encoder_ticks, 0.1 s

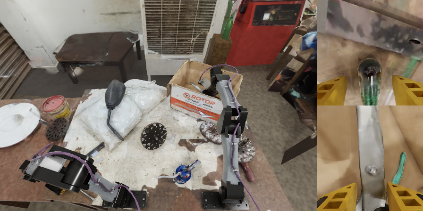R joints -2 149 146 -64 0 -37, 587 -245 81, 39 -1 -92, 53 -82 23, 34. L joints 77 103 61 -49 0 14, 64 518 17, -1 -1 -100, 89 -45 0, 55. Camera -106 60 840, 62 2 -78, 2 -100 -1
2028,3743,3714,1317,2046,1632,34,2926,3216,2738,1492,2045,2207,55

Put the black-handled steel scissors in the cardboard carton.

2033,3763,3711,1327,2045,1632,0,2926,3216,2738,1492,2045,2207,55
